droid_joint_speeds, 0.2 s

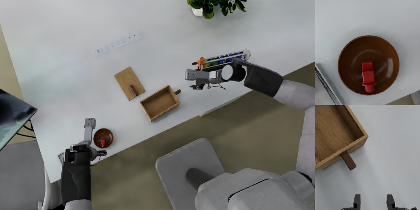R joints 69 49 -80 -91 42 48 30, 516 -131 140, 33 36 -87, 88 -46 14, 36. L joints -106 69 131 -87 -80 62 -17, 386 437 91, 0 -1 -100, -37 -93 0, 33. Camera 283 172 1120, 20 -9 -98, -41 -91 0

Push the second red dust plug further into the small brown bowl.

[0.37, -0.18, -0.34, 0.52, -0.34, -0.65, 1.03, 0.47, 0.00, 0.00, 0.00, 0.00, 0.00, 0.00, 0.00, 0.54]
